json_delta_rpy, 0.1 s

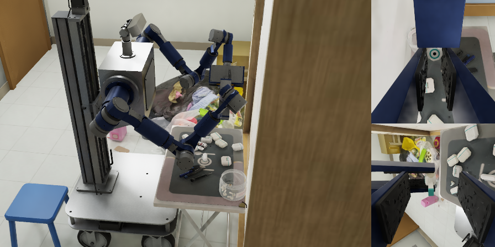R 422 -48 345, 1 74 -67, 0 -67 -74, 45. L 424 -17 332, 0 -67 -75, -100 1 -1, 13. Camera 409 -1560 1279, -8 82 -56, 99 10 0

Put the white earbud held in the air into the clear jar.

{"right": {"grip": 0.51}, "left": {"grip": 0.00}}
